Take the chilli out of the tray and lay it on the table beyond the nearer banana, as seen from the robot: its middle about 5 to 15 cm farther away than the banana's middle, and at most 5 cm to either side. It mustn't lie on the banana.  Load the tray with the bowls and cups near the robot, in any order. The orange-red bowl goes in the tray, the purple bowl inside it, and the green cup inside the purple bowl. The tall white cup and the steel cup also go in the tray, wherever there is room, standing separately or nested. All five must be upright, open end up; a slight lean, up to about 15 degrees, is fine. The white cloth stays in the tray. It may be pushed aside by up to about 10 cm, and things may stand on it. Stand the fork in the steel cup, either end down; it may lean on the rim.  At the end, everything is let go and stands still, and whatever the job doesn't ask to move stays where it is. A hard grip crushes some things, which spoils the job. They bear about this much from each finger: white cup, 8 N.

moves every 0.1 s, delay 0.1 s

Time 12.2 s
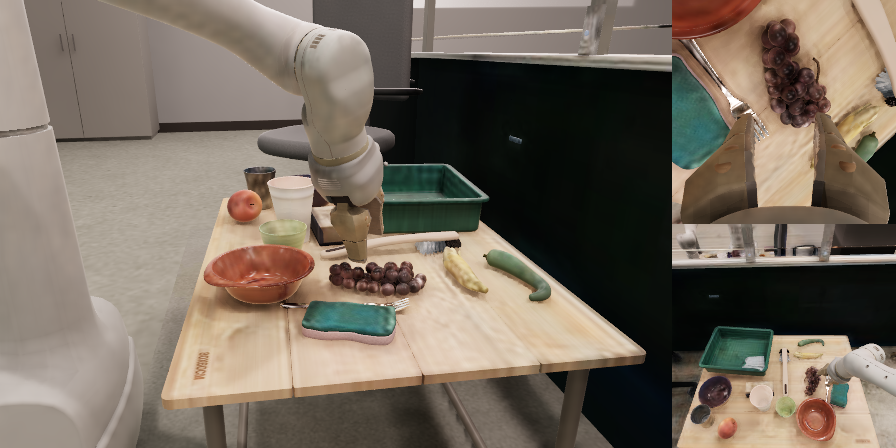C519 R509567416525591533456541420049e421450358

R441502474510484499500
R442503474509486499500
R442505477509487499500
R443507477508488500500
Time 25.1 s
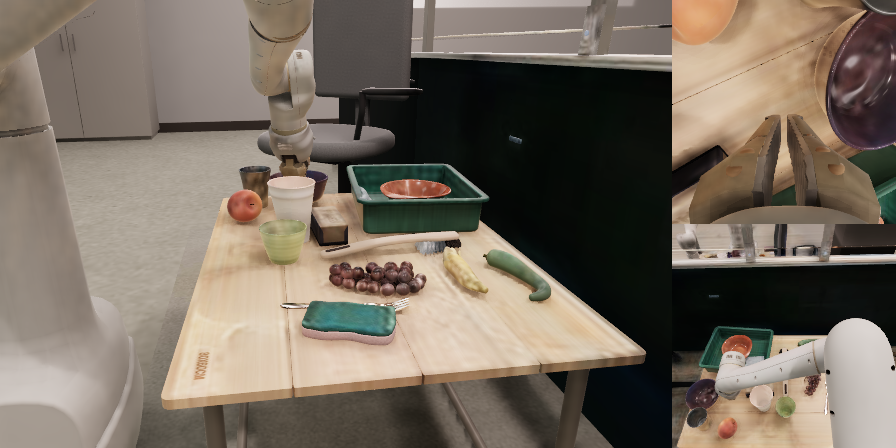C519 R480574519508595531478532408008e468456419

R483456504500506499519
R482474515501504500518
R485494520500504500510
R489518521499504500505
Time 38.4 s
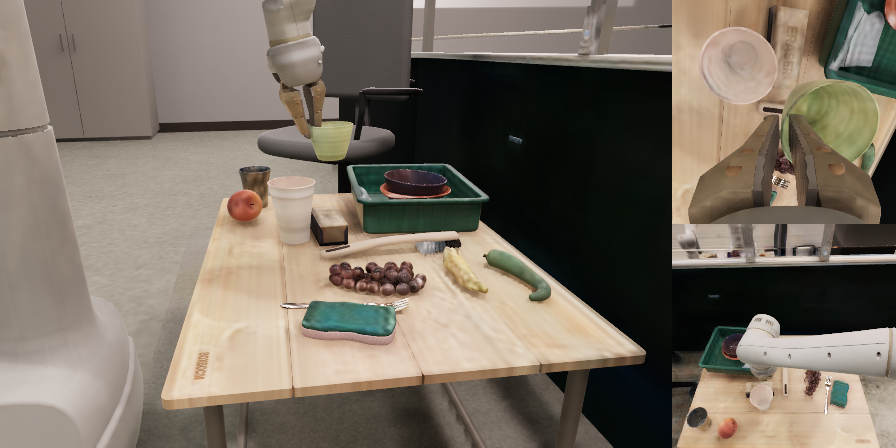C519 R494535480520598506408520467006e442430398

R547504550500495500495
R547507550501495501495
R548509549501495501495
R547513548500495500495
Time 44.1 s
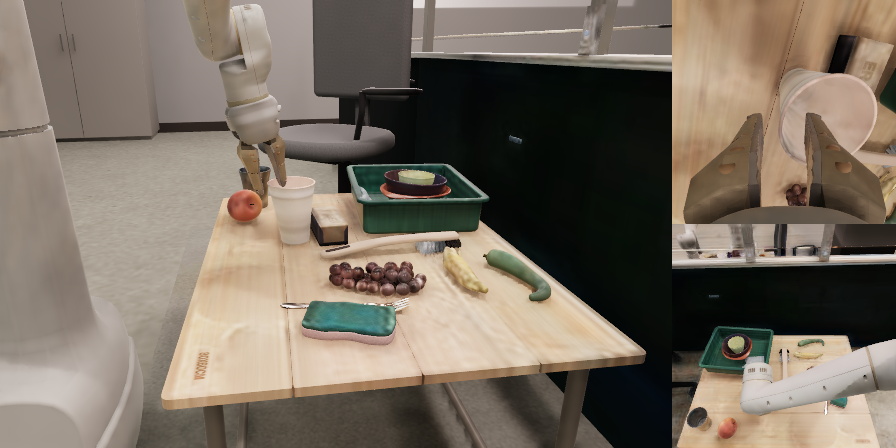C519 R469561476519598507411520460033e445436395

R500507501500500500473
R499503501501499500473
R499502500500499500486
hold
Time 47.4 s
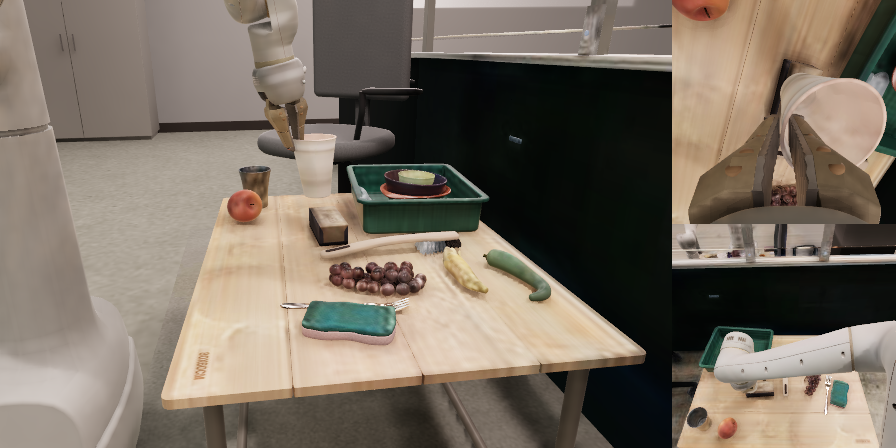C519 R482544494519598508413521455006e449433406

R534488555500496500500
R534489556501495500500
R534493556501495500500
R535496555500495501500
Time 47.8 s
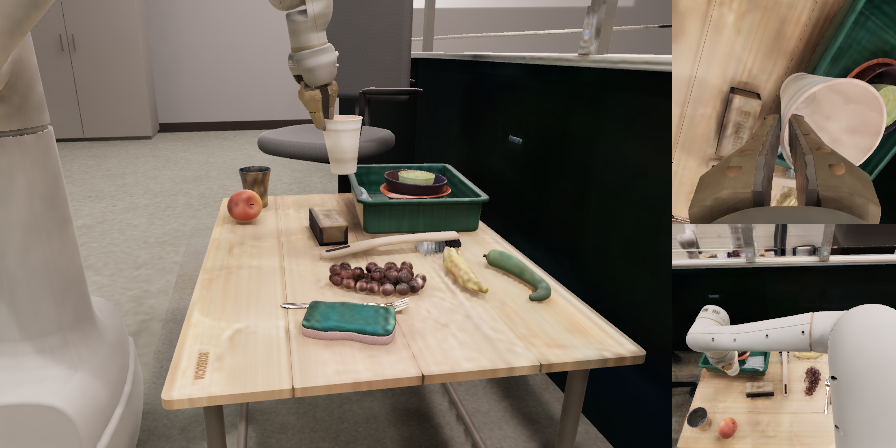C519 R497538516518598510417521449006e460439424

R534503555500495501500
R534509555500496500500
R527522545499497500500
R520532536500497500500
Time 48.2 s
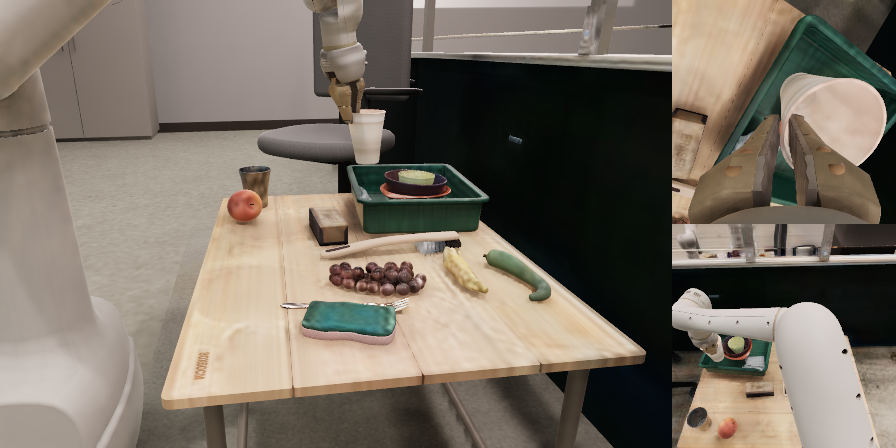C519 R512539538517598512420521443006e468448443

R512540519
R504542508
R500537502
R498532501
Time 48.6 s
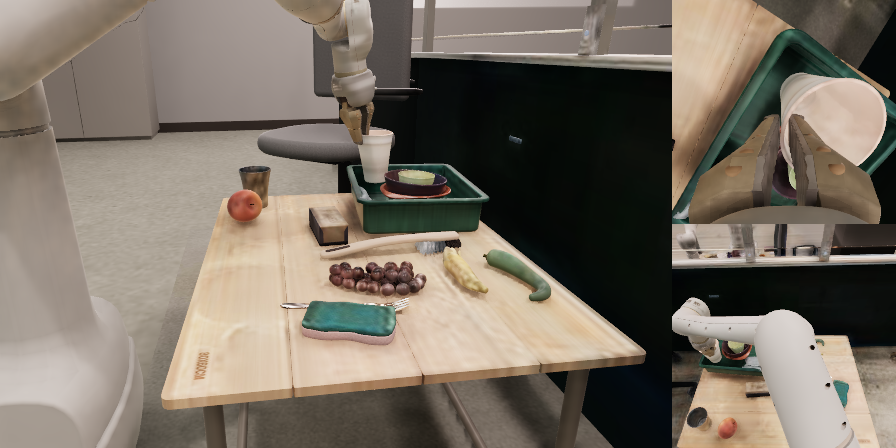C519 R517553545517598512422521442006e472457452

R497525501
R497520501
R498512501
R498506501
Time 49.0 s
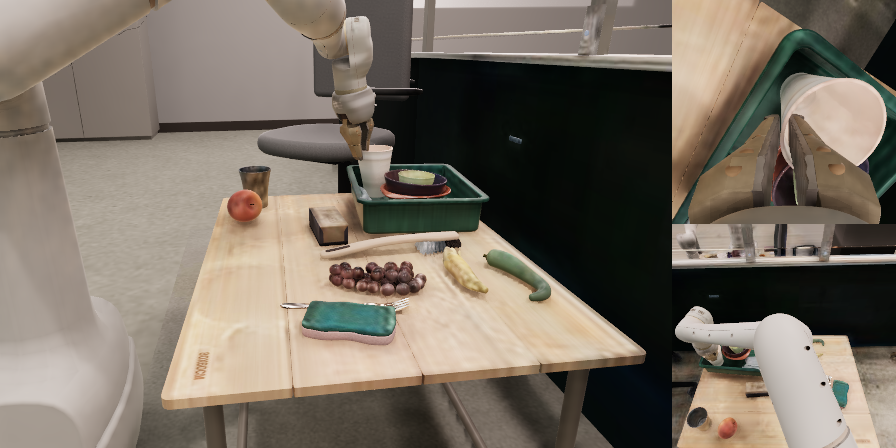C519 R517562545517598512422521442006e473462453

R498503501500499500519
R498503501500499500519
R498503501499499500511
R498503501
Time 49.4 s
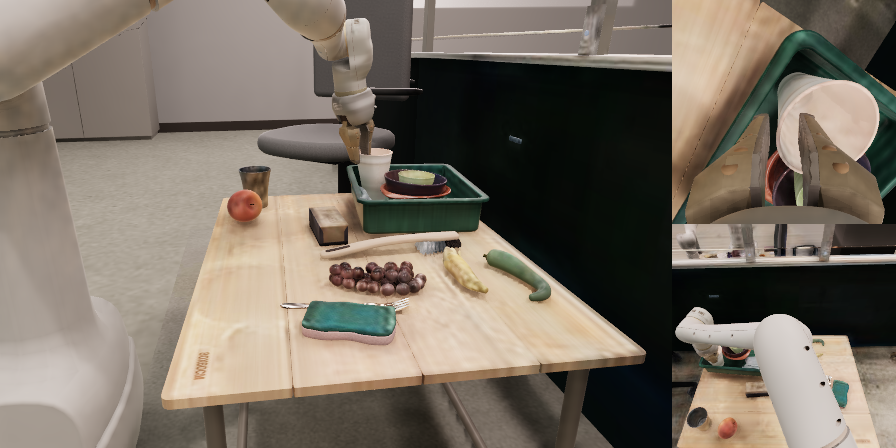C519 R517562545517598512422521441023e473462454

R498503501
R499503501
R499502501
hold
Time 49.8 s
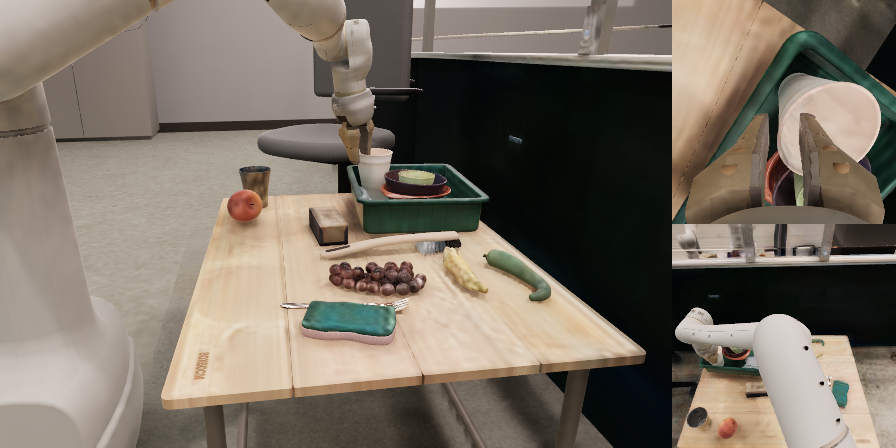C519 R516562545517598512422520441024e473462454

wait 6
R497487498
R495473496
R486466494
R477469491500498500500
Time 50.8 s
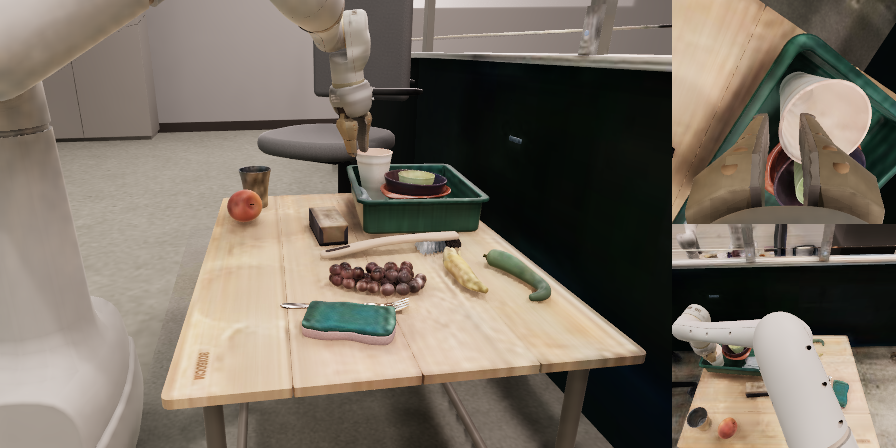C519 R514556545516598511422520440024e472458452

R457479488500495501505
R442488486500494500505
R434498485500493500506
R433503485500493501500
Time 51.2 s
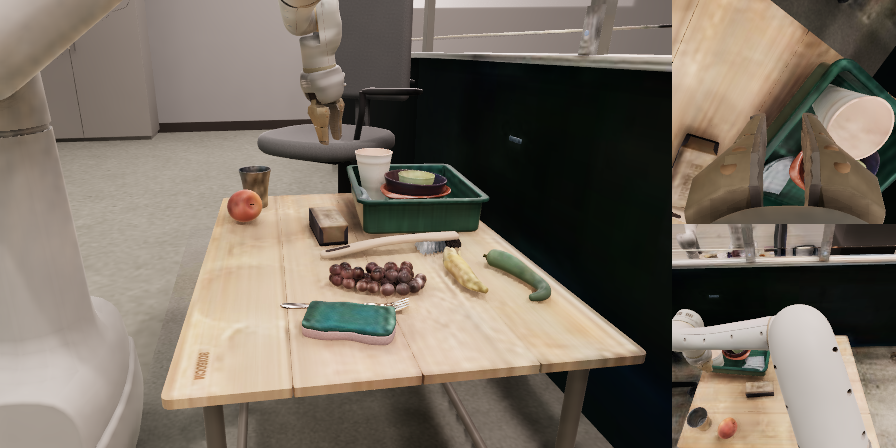C519 R491549540515598512427519434030e468449444

R434508485499492501506
R435509486499492500505
R434512486500493500500
R435514486500493500500
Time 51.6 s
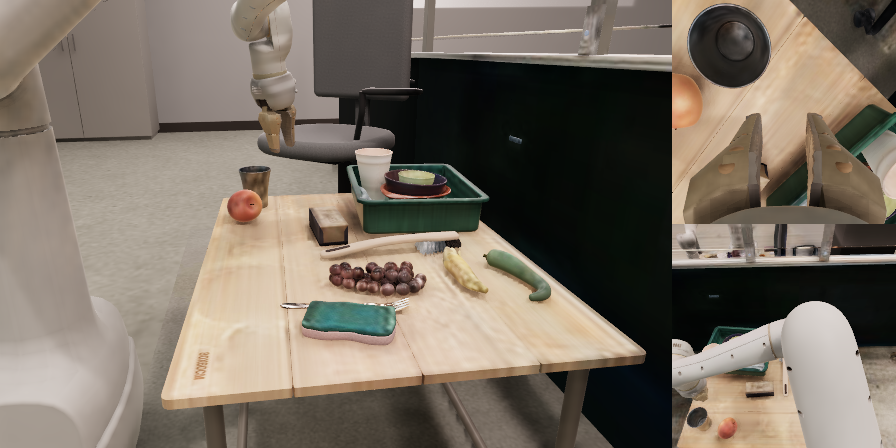C519 R467553535512598512433517428035e465445441

R446512488499494500500
R457510492500496500500
R477505497
R493501499
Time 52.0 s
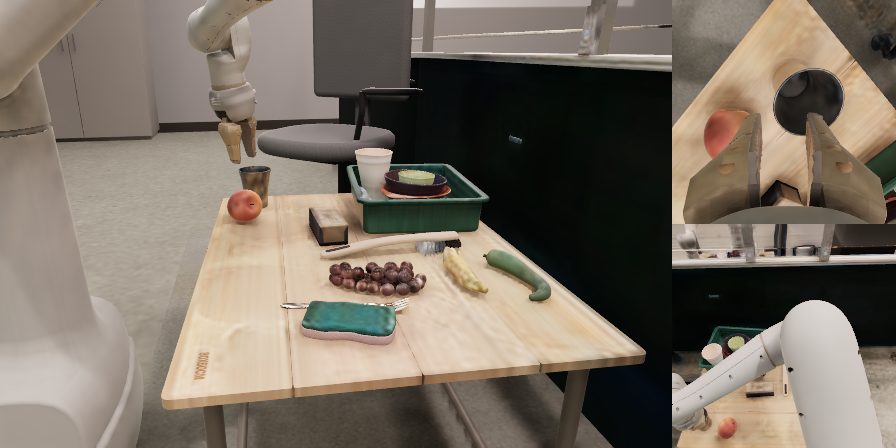C519 R447558531511599513437517424036e464444443

hold
hold
R501510502
R502522503
R500526502
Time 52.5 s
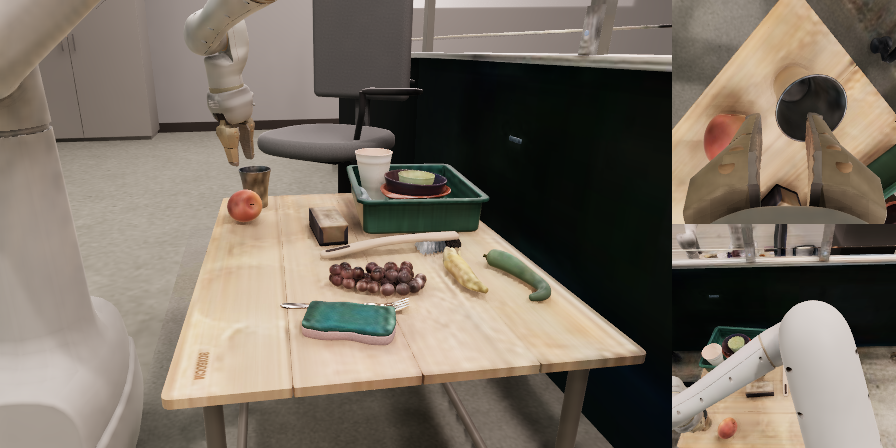C519 R447561532512598513438518424036e465445444

R500524501
R500518501
R500514500
R500507501500500501464
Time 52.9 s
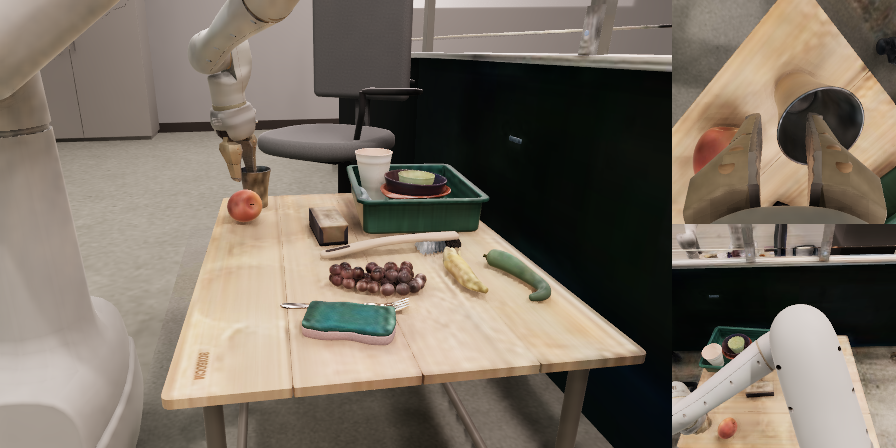C519 R448569532512598513438517424036e468451447

R499502500500500501464
R500500501500500500479
R500500500500500500495
R500500500500500500495
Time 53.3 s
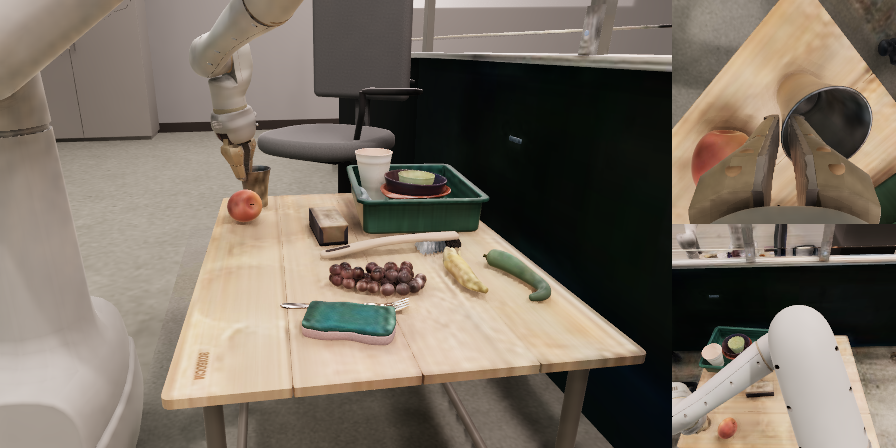C519 R447570532511599513438517423006e468451448

R500500500500500500495
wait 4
R500489500
R500478500
R502468502
R502465501
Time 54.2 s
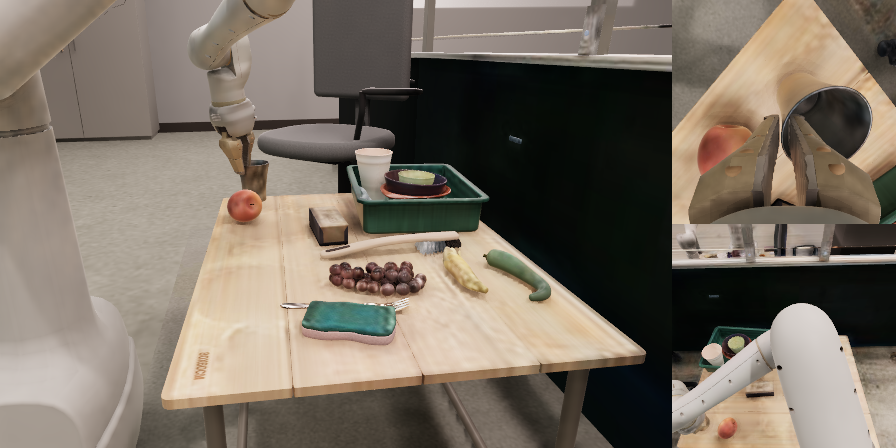C519 R447563532511599512438516423006e466448446

R502478501
R502492501
hold
hold
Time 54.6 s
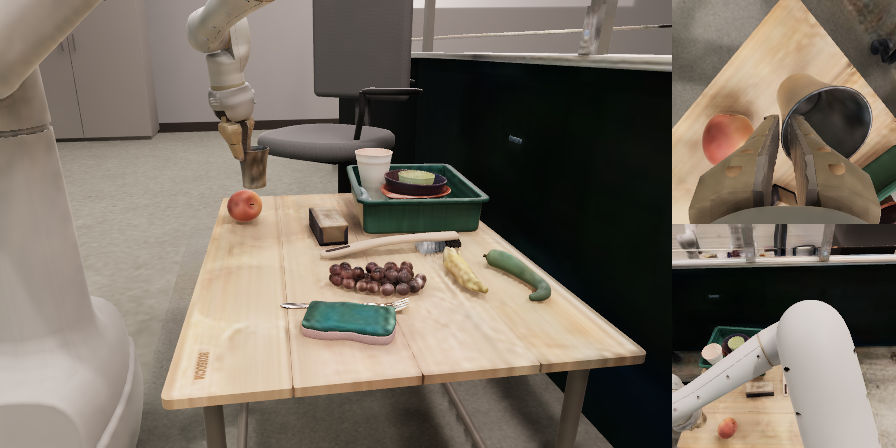C519 R447558533511599513438517423006e464444443

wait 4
R508489498500501500495
R515479495500503500495
R535475490500505500495
R549476485500506500495
R560480480500509499495
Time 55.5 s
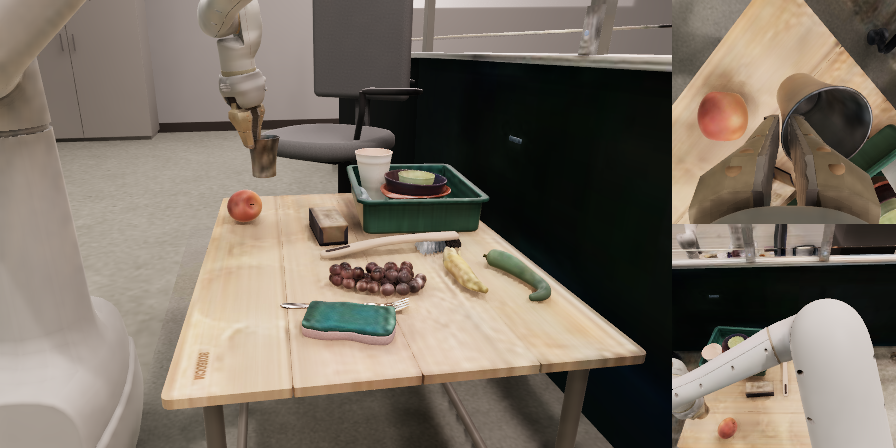C519 R457550529511599512435516426006e462441437

R561485480500509499495
R562489480500510500495
R562491480500510500495
R561495479500510500495
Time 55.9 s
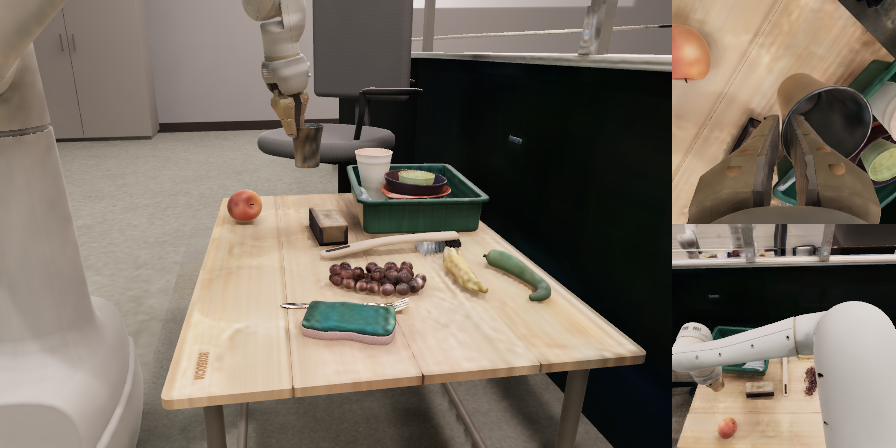C519 R482543521513599511426517434006e461440427

R561497479500511500495
R562498479500511500495
R562499479500510500495
R562502479500510501495
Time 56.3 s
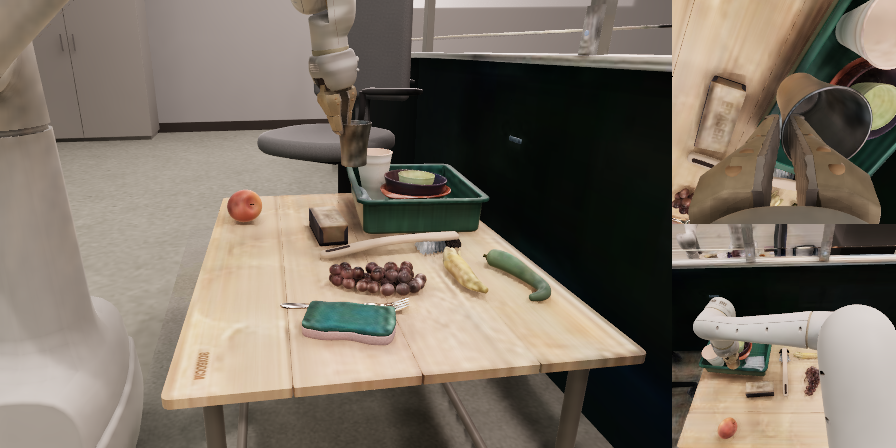C519 R507540512515598509418517446006e463443424

R562504479500510501495
R562507480500510500495
R560509482500509500495
R558515482500508500495
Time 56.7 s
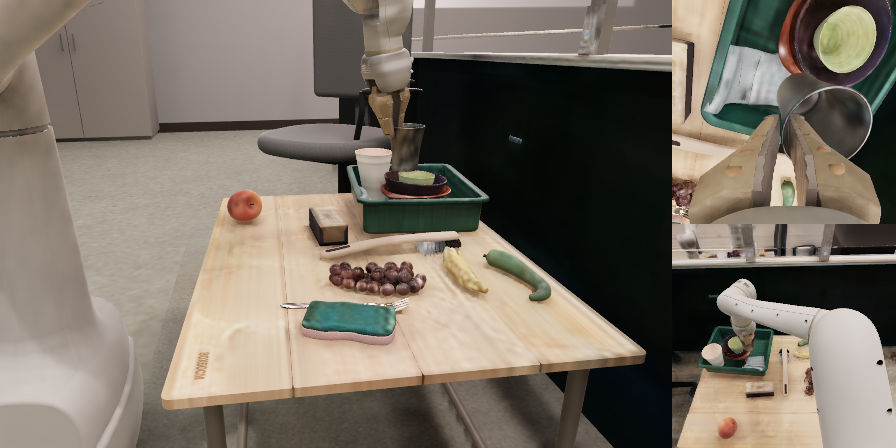C519 R533541503516599507411517458006e467450425

R556519483500507500495
R539525488500505500495
R524530494500503500495
R510536499
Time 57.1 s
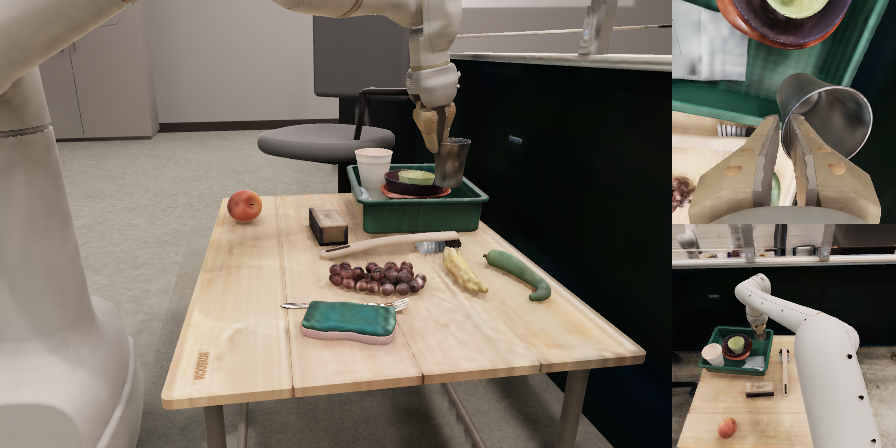C519 R553549496516598506408517466006e473460430

R502540501
R498537501
R498533500
R499525499
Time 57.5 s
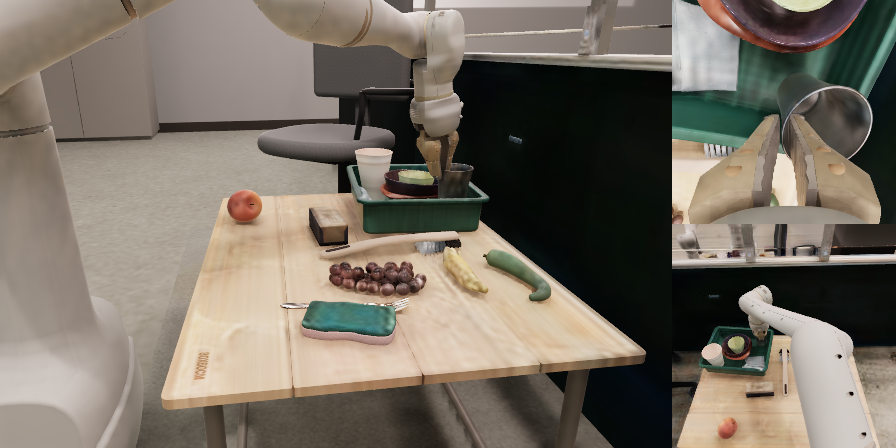C519 R555563497516598506408518466006e476467432

R499519499
R499511499
R499506499
R500503500499501500515
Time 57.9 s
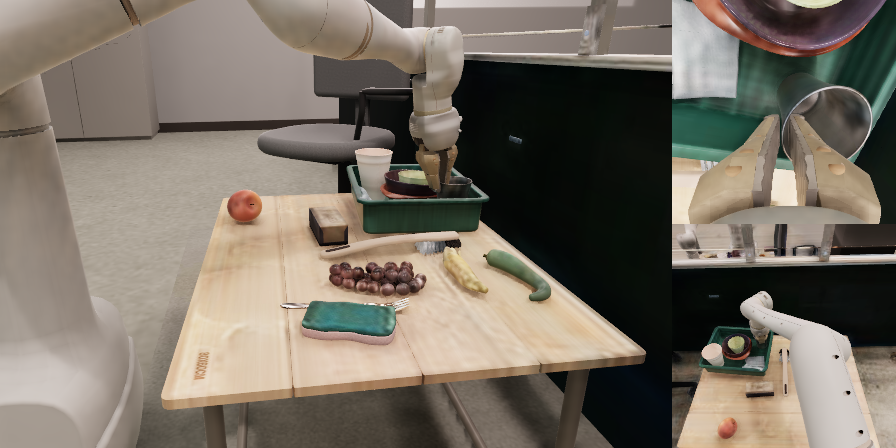C519 R554568496516599506408517466006e477470432

R500503499499501500515
R499503500500500500511
R499503501
R499503501
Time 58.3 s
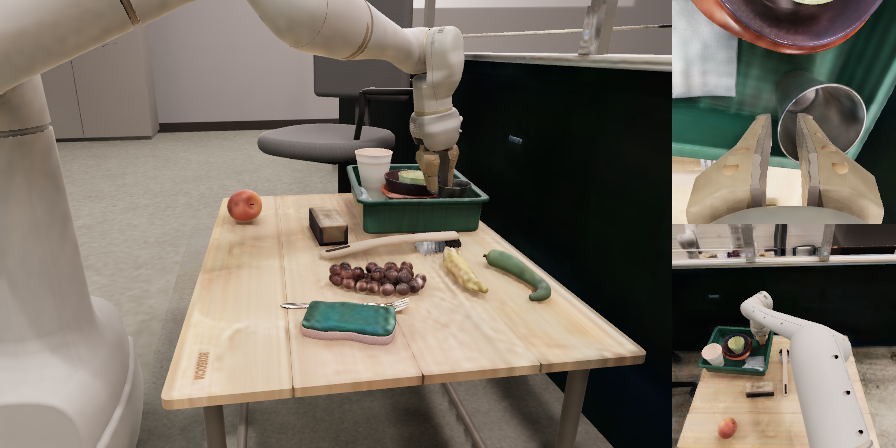C519 R555568496516598506407517467019e477470432

R499503500
R499503500
R499503500
R499502500
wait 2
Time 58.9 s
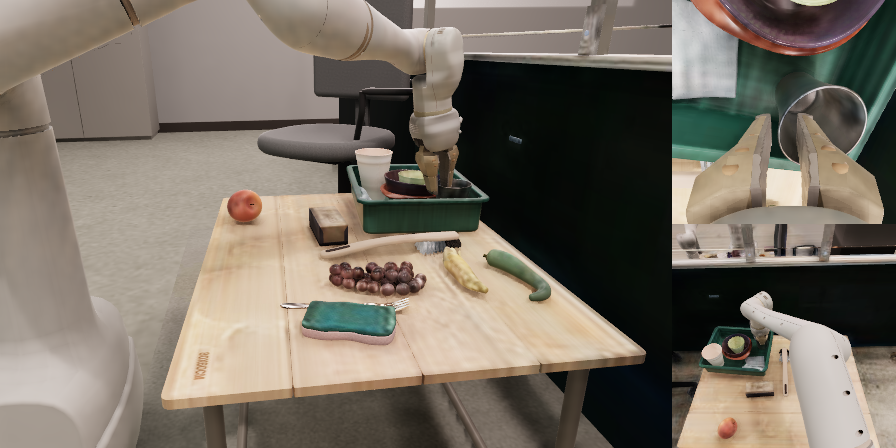C519 R555569496516598506407517467020e476470432

hold
R497487499
R495474499
R491468492500497500500
R486472485499495501500
R474483467498490501500
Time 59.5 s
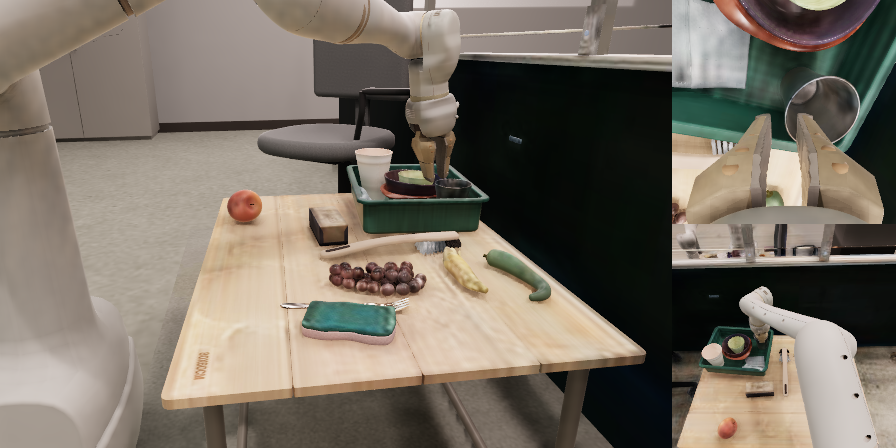C519 R551560494516599505408517464020e474464427

R463491456498486501500
R460499447498484502507
R459502448498481502507
R458506448497480502507
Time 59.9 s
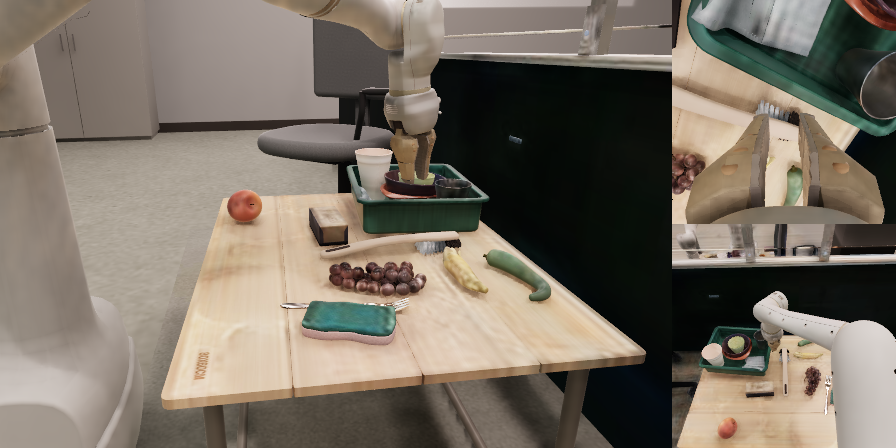C519 R534558473511599505420512441026e465455407

R459508448497479502500
R459510449498478502505
R459511448498479502500
R460512448497479502505
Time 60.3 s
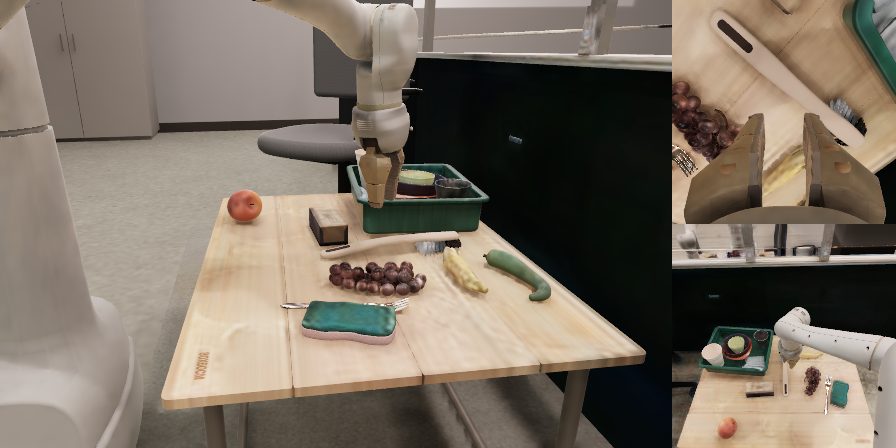C519 R517563452507600505444507418032e453451389

R460513448497479502500
R460514449497480502500
R460514448497481502500
R461515449498482502500
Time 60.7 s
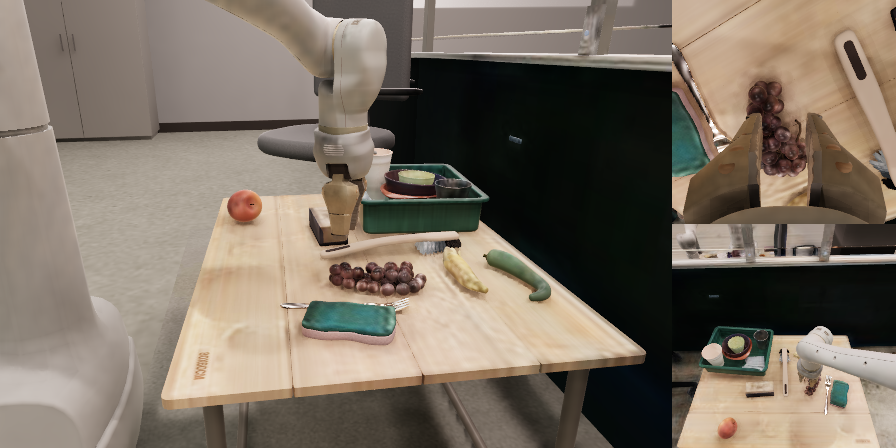C519 R502569433503600502469503405035e442448377

R461515448498484501500
R468513457498489501500
R474510466498492501500
R488505484499496500500
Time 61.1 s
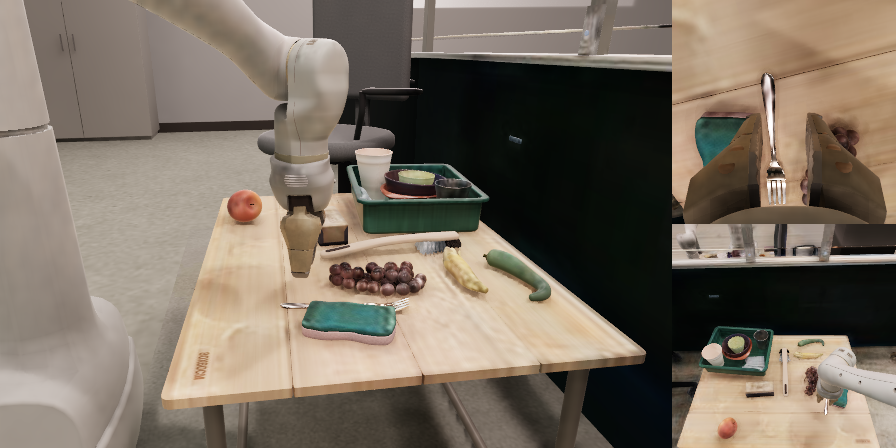C519 R486576413500600500491500400035e430447366

R497500494
R501498501
R501498500
hold
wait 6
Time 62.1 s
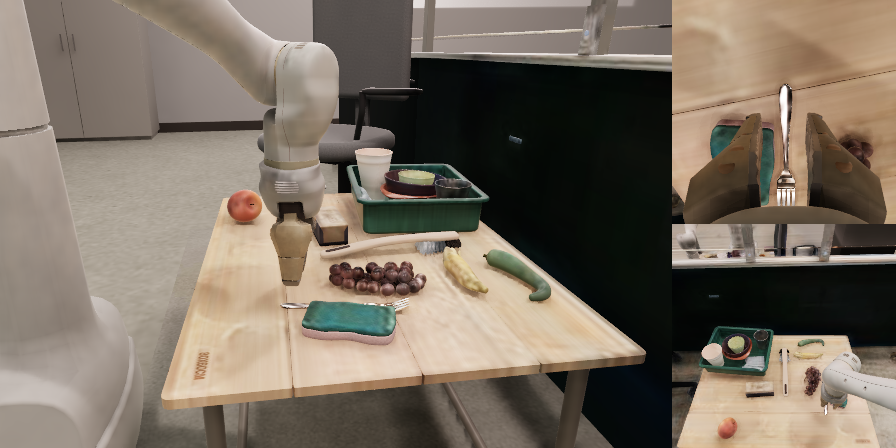C519 R485576411500600499491499400035e429447365

R500512501
R500523501
R498527501
R498525501
R499519501
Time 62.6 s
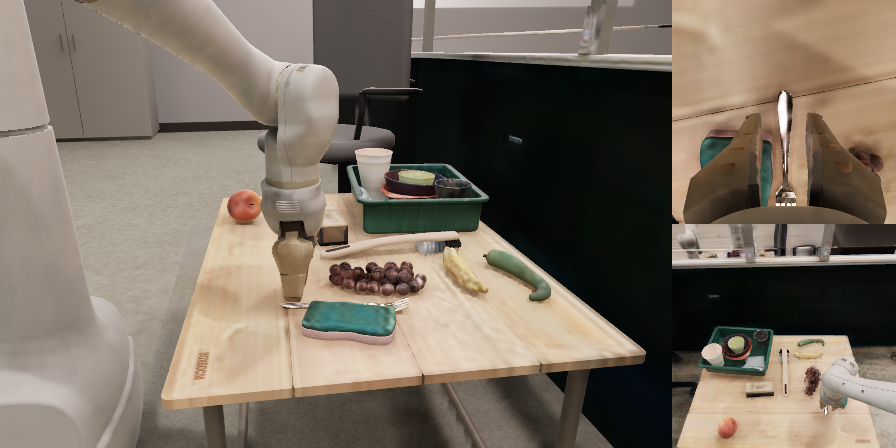C519 R485584412501600499491499400035e432450365

R499515501
R500508501
R500503500
R500502500500500500471
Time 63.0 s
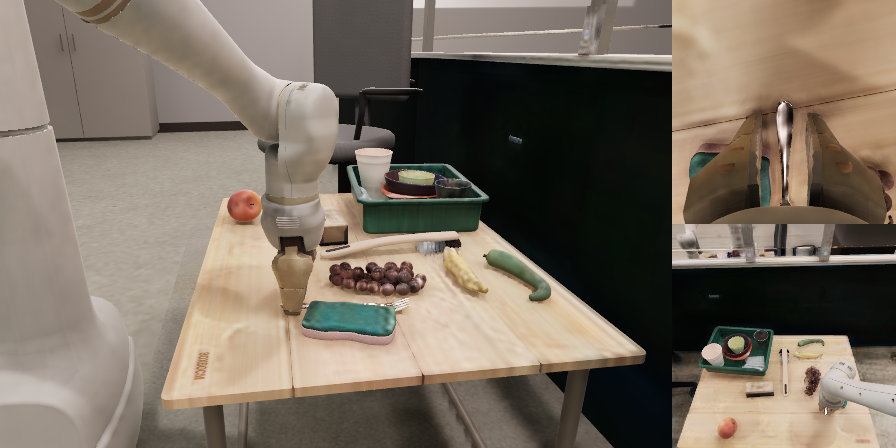C519 R485588412501600499492499400035e434453365

R500502500500500500471
R500502500500500500485
R500502500
R500502500
